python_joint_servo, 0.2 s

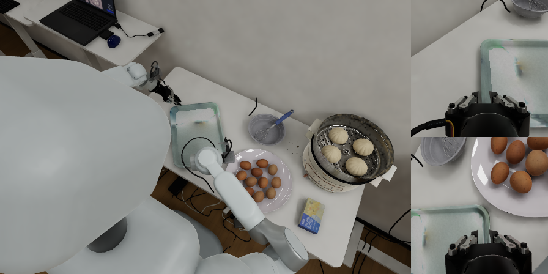R joints -25 66 -37 103 117 31 76, 444 15 69, 43 11 -90, -71 -58 -41, 24. L joints -2 -46 62 -38 -55 5 50, 641 352 45, 35 -50 -79, -78 -63 5, 23. Camera 31 -186 1071, 42 26 -87, 53 -85 0
right.servo_j([-0.440, 1.149, -0.652, 1.797, 2.039, 0.535, 1.328])
right.gripper.move(0.024)
left.servo_j([-0.036, -0.810, 1.074, -0.667, -0.964, 0.091, 0.868])
left.gripper.move(0.023)

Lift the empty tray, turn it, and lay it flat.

right.servo_j([-0.472, 1.170, -0.661, 1.715, 2.049, 0.512, 1.251])
right.gripper.move(0.023)
left.servo_j([-0.010, -0.867, 1.075, -0.586, -0.968, 0.062, 0.876])
